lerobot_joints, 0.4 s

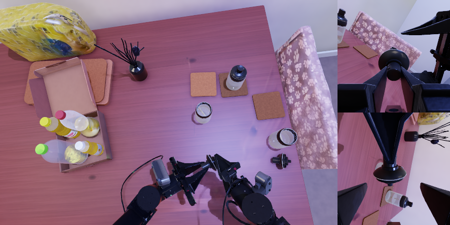R joints 38 70 45 -4 4 95, 311 -76 180, 73 47 -49, 43 24 87, 87. L joints -40 102 33 69 23 -32, 304 -28 162, 48 -88 -1, -75 -42 51, 22. Camera 298 -5 851, 25 12 -96, 1 -99 -12
{"right_j1.pos": 37.6, "right_j2.pos": 70.5, "right_j3.pos": 44.9, "right_j4.pos": -4.1, "right_j5.pos": 4.4, "right_j6.pos": 94.5, "right_grip.pos": 100, "left_j1.pos": -40.2, "left_j2.pos": 102.1, "left_j3.pos": 33.1, "left_j4.pos": 68.7, "left_j5.pos": 22.5, "left_j6.pos": -31.7, "left_grip.pos": 25}

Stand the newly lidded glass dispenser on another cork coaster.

{"right_j1.pos": 36.9, "right_j2.pos": 72.5, "right_j3.pos": 41.7, "right_j4.pos": 2.3, "right_j5.pos": 6.5, "right_j6.pos": 82.8, "right_grip.pos": 100, "left_j1.pos": -37.9, "left_j2.pos": 92.7, "left_j3.pos": 30.4, "left_j4.pos": 56.7, "left_j5.pos": 20.7, "left_j6.pos": -34.1, "left_grip.pos": 0}
